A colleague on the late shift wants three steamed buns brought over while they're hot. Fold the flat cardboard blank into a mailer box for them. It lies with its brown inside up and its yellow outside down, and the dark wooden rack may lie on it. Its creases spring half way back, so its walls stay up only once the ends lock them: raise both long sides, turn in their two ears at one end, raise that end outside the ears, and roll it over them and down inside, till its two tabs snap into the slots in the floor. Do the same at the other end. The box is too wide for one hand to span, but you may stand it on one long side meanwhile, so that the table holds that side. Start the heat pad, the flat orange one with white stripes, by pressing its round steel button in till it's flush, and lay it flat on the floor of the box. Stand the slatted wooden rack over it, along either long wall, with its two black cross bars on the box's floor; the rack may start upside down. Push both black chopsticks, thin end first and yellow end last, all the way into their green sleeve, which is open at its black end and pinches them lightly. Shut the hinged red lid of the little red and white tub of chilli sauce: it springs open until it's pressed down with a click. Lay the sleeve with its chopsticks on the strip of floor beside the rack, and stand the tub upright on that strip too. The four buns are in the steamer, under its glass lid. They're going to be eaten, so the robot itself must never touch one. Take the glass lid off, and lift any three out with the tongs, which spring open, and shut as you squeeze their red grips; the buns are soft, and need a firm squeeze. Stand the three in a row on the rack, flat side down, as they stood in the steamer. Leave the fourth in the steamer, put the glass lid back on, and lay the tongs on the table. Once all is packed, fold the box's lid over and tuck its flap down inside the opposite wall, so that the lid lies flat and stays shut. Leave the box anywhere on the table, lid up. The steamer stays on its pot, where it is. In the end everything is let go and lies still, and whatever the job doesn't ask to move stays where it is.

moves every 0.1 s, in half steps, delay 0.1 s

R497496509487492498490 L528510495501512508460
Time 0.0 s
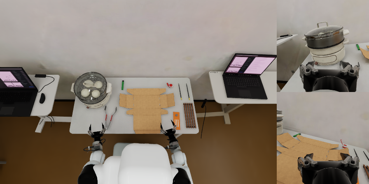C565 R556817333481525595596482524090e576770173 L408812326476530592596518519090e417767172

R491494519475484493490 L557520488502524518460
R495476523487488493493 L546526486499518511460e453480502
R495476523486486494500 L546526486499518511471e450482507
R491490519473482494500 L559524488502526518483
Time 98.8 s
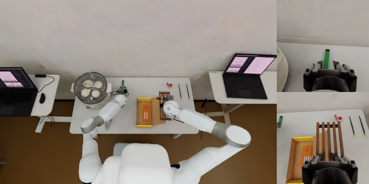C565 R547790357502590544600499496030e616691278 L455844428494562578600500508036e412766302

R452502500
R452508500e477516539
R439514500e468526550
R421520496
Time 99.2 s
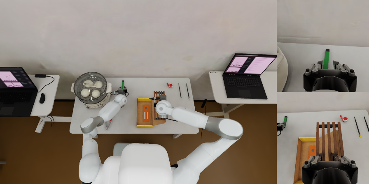C565 R536790358503590544600499496030e610690287 L455844428494562578600500508036e412766302

R451514497
R458526499
R453540502e468544544
R442552497e461556550
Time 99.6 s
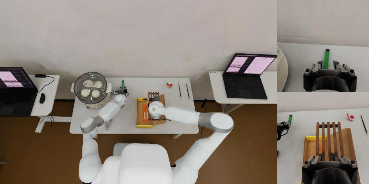C565 R526794358503590544600499496030e603693296 L455844428494562578600500508036e412766302

R452564494
R465572494
R471574494
R483548493e488548514
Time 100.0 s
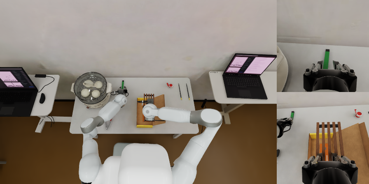C565 R517806358502590544600499497030e596702303 L455844428494562578600500508036e412766302

R490550495e495554510
R491564499
R492574494
R494550494
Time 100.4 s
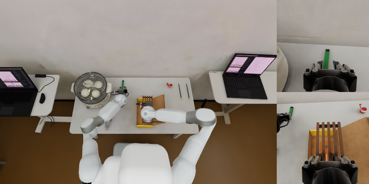C565 R515817358502590544600499497030e594711306 L455844428494562578600500508036e412766302

R494540495
R494538500
R495540497
R497532497e494528502
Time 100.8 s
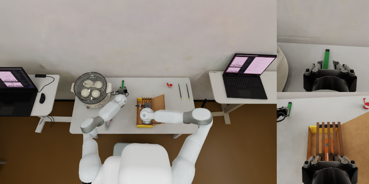C565 R514825358502590544600499497030e591715308 L455844428494562578600500508036e412766302

R497526497e498526501
R497522497
R497518499
R496516499
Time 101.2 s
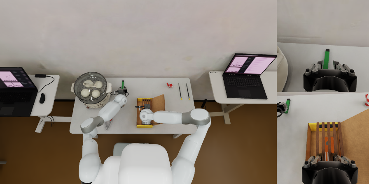C565 R514830358502590544600499497030e590719308 L455844428494562578600500508036e412766302

R497518499
R497518499
R497510499
R497504499
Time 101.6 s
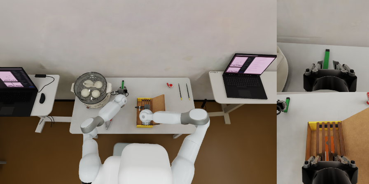C565 R513832358502590544600499497030e589721308 L455844428494562578600500508036e412766302

hold
hold
R501520502489498499490
R503536501477498501490
R504540507473502500490
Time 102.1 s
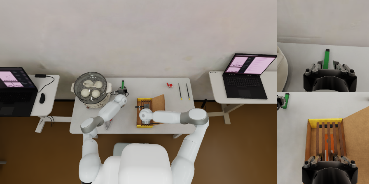C565 R513835357502593538600498499030e588721309 L455844428494562578600500508036e412766302

R503538510473502500490
R498524515485500500490
R500508521e499526498
R498502515e503526495
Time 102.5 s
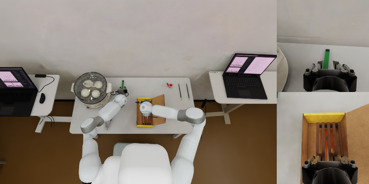C565 R514841359502597524600498499030e585724310 L455844428494562578600500508036e412766302

R500504513
R506520506510502499490
R504534501517500501490
R501534483511498501490
